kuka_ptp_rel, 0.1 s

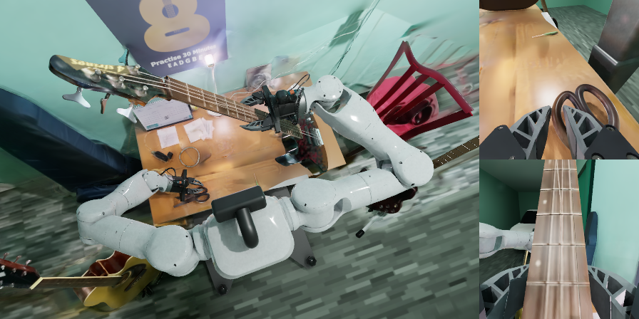R joints -39 1 49 -123 95 8 54, 302 -90 557, 6 100 -4, 100 -6 -1, 53. L joints 18 -34 41 -84 -34 -33 -38, 236 142 31, -27 -74 -61, -94 34 0, 14. Camera 17 8 1245, 23 -7 -97, -31 -95 -1

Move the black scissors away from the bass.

R: GRIP(12.3)
L: PTP_REL {A1 0.63, A2 -0.71, A3 -0.01, A4 1.06, A5 -0.04, A6 -0.58, A7 0.35}
L: GRIP(0.0)
